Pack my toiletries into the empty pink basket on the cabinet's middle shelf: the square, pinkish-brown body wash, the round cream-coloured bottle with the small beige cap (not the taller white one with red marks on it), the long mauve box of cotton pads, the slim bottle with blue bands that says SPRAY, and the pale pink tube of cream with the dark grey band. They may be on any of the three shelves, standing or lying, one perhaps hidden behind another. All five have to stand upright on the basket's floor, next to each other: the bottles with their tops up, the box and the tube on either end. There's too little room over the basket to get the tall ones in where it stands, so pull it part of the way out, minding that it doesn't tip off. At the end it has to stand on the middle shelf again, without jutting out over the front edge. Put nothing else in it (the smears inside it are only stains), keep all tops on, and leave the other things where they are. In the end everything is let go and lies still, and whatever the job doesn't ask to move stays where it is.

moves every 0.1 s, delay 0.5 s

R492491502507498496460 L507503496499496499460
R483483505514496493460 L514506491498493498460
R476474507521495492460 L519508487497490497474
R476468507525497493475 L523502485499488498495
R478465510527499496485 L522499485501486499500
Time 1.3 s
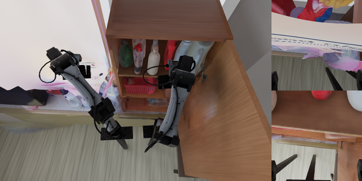C563 R546671351495588548600501509099 L424672364498588547600499507098

R478464514527500499500 L522501485501485499500
R477463516527500502500 L521504486501484499500
R476460516528501505500 L519505488501484499500
R486468513522504506500 L512501492501487499500
R486466512522505508500 L510500493502487499500
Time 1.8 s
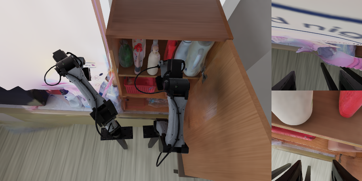C563 R534664351492576564597490524035 L430677360498591541599495515055

R483463512522504511500 L512502493502487499500
R483467510520503510500 L512503492502489500500
R483463511521505512500 L514502492502489500500
R481460513522507514500 L513502493503488500500
R483463511520506513500 L511502494503489499500
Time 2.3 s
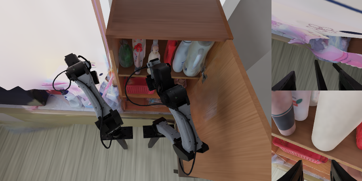C563 R523655354484558580595486529035 L438680356495592539596493529055

R484459513520511516500 L512503493503488499500
R484456514521514518500 L514504494504487499500
R487464512517512516500 L512503495503489499500
R496476511512511512500 L512503495504488498500
R505483508507510509500 L513504496504486498500
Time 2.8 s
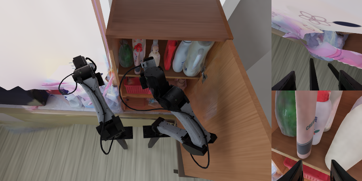C563 R511647355474539588594488533035 L445683354494593537592491537055

R507486504505507507500 L518508495505486497500
R506489502504505506500 L519508495506485496500
R504491502503504505500 L518507497507483496500
R503493501502503504500 L518507498507483495500
R502496500501502502500 L522510500508481493500
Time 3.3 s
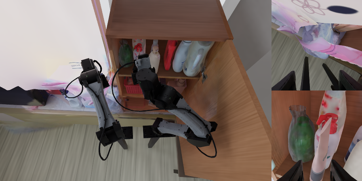C563 R505638358477522595597494525035 L451687352493593537588488546055

R501498499 L525513500509479492500
L529515502511476489500
L530514505513473487500
L527512510514471485500
L524509514515469484500
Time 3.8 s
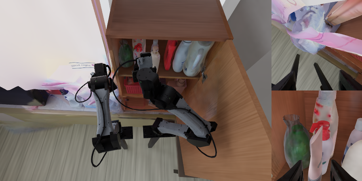C563 R507636359481518597598498520035 L462692350494592538581481556055

L519506518516469484500
L516504520517469485500
L513501521518469485500
L510499521517470485500
L504495518515476488500
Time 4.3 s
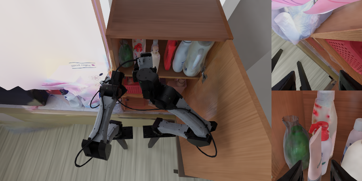C563 R507635359481518597598499519035 L476702349498590544564467569055

L502494517514478489500
L502495515513480491500
L503497513512482491500
L501497511509485493500
L500497511509486494500
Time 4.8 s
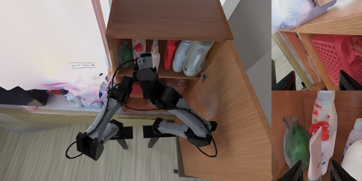C563 R507635359481517597598499519035 L484706354497583555536450578055

L501497510509486494500
L502500510509486494500
L501500510508486494500
L499499509507488495500
L497497507506491497500
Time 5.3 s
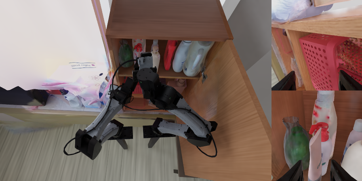C563 R507635359481517597598499519035 L486707357495578562518439577055

L496496505505494499500
L496497503504495500500
L496497503503496501500
L496498502502497501500
L497498502502498501500
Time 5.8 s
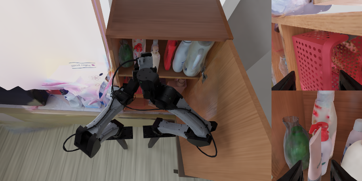C563 R507635359481517597598499519035 L488708360494575566505434575055

L498499501
hold
hold
hold
hold
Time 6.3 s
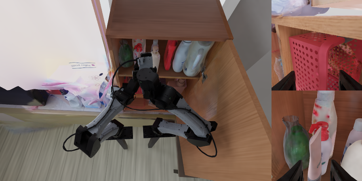C563 R507635359481518597598498519035 L487707360492573568502432573055

R497501510 L499505505500499501500
R496502519 L497510510
R494502524 L496514514500498502500
R491500525 L495514516500498503500
R489499522502496502500 L496512516500498503500
R490498520503497503500 L495510516501499503500
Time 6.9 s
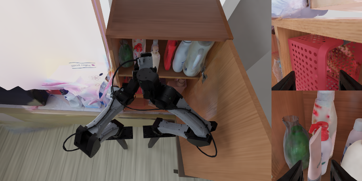C563 R507635359481518597598498519035 L487707361490572568502431573055

R492498517503497502500 L495508515501499503500
R492499515503497502500 L495508513501500503500
R494500512502498501500 L496506511501500503500
R495500508502498501500 L496505509
R497500505502498501494 L496503506500500503494
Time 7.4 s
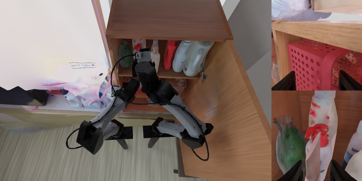C563 R506637368484520597598498517035 L486713365487573567500432573055

R499499504503499501494 L496501504500501502494
R500499504503499501489 L496501503499501502489
R500499504502500501489 L496501502499501502489
R500499503502500501489 L497502501499501502489
R500498501502500501489 L497503500498501502489
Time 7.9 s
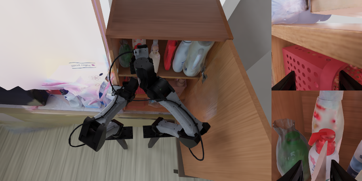C563 R503638371482521596598498519032 L485715368485572568500431573052

R500499500501500501491 L497504498497500502491
R502500499500500500493 L497505497497500502500
R503500499500500500495 L498504497
R503500499500501500495 L498503497
R502500499500501500504 L499502497
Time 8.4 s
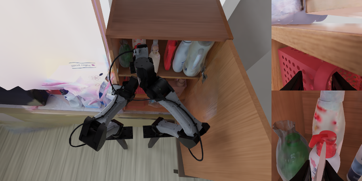C563 R502637372481519596598498520013 L485714370485570570501430571033

L499502497
R500496498 L499501493494502498494
R501491497 L500498490491504496494
R501489494 L502497484491509490495
R503487491 L505497477492515485500
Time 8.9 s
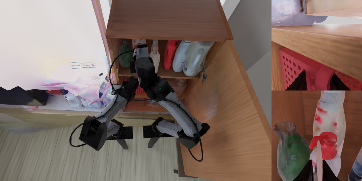C563 R503637372481518596598499520012 L485715370485571569502430572029

R498484484501495501500 L508497472492519481500
R493483478502489502500 L512500469492521479500
R491485472502484503500 L516504467491523478500
R489485467502480505500 L519506465490524477500
R485495465501478504500 L518506463484520482494
